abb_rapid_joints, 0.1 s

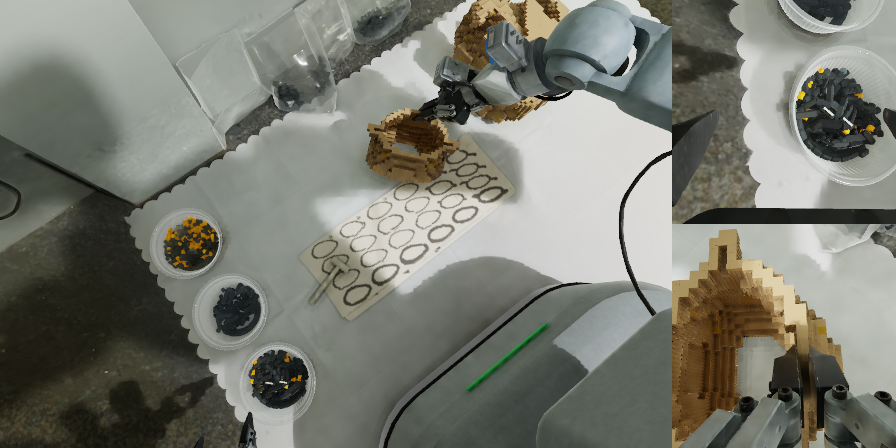R joints -66 57 12 93 7 -39 -30, 444 -182 144, 44 38 -82, 65 -76 0, 6. L joints 78 -5 34 -91 -88 -21 14, 201 425 122, 50 -33 -80, -14 -94 30, 101. Camera 244 164 790, 18 -13 -97, -60 -80 0
T_ROB_R: MoveAbsJ [-65.9,57.2,11.7,93.4,6.8,-38.6,-30.1], vmax, fine, tool0;
T_ROB_R: g_MoveTo 6.4;
T_ROB_L: MoveAbsJ [77.7,-4.9,34.1,-90.9,-88.2,-21.4,14.1], vmax, fine, tool0;
T_ROB_L: g_MoveTo 101.2;

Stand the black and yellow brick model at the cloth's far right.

T_ROB_R: MoveAbsJ [-65.7,59.5,15.3,91.5,8.0,-41.0,-26.3], vmax, fine, tool0;
T_ROB_R: g_MoveTo 0.0;
T_ROB_L: g_MoveTo 101.4;
